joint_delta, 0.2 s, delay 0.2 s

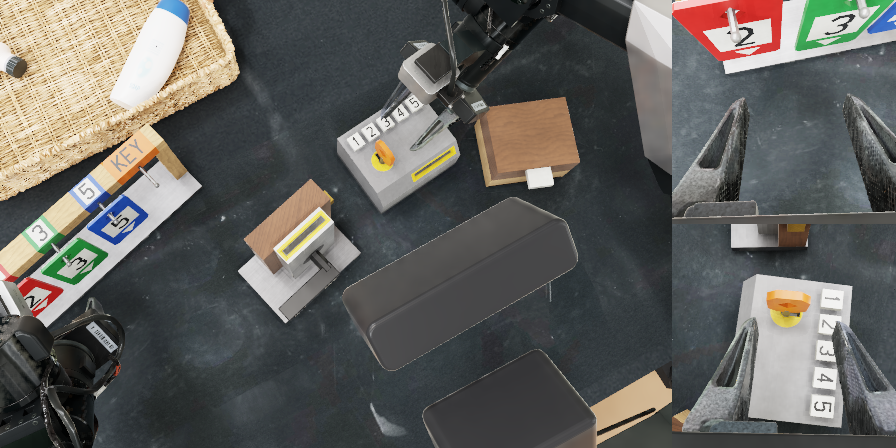R joints 15 113 -121 69 42 -86, 389 -123 119, -13 74 -66, 98 18 1, 50. L joints -4 71 -55 8 7 -8, 373 305 122, 61 1 -79, 9 -99 6, 61. Camera 199 76 817, 18 -10 -98, -49 -87 0

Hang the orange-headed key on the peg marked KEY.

R454462692341647497501 L500500500500500500499
